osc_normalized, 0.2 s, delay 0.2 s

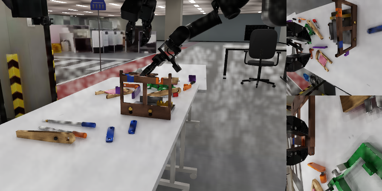R 566 -495 56, 70 3 -71, 6 99 9, 23. L 437 18 281, 27 -55 -79, 96 10 27, 29. Camera 174 842 318, 27 -92 -27, -96 -28 0

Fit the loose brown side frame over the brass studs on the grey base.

[0.002, 0.002, 0.018, 0.003, -0.002, 0.002, 1.00, 0.000, 0.000, 0.000, 0.000, 0.000, 0.000, 0.39]
